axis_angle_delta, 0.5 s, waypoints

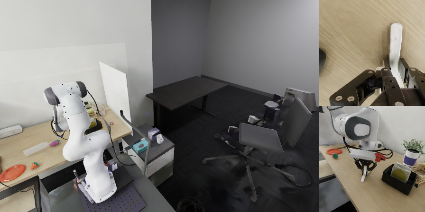R 507 7 19, -1 0 -100, -65 76 1, 21. Camera -762 91 958, 68 -56 -48, -64 -77 0

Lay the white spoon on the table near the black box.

position: -0.3 -1.1 6.4; rotation: 0.00 -0.03 -1.00 4.7; gripper: 0.0
